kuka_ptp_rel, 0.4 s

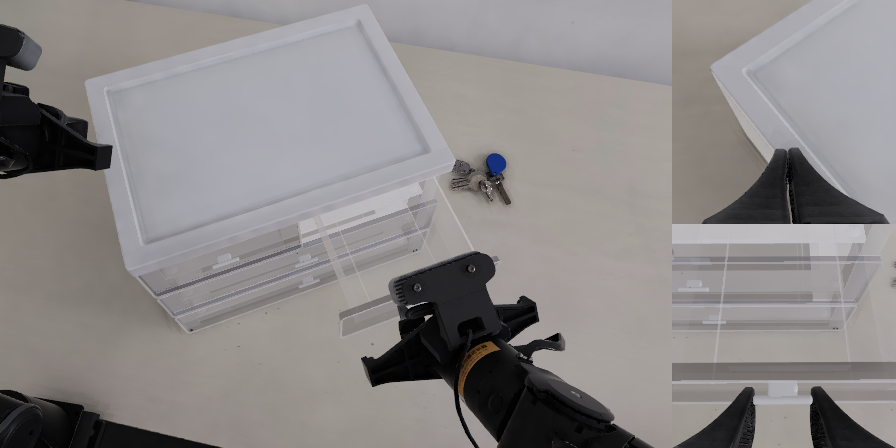R joints 68 61 -32 -35 32 51, 193 -99 178, 56 36 -75, 54 -84 0, 28. L joints -10 56 -54 -1 52 -1, 266 263 282, 64 -7 -77, -10 -99 1, 0. Camera 12 -49 708, 44 9 -89, 21 -98 0

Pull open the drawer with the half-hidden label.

R: PTP_REL {A1 9.16, A2 -7.43, A3 2.79, A4 -0.83, A5 9.18, A6 6.01}
R: GRIP(16.9)
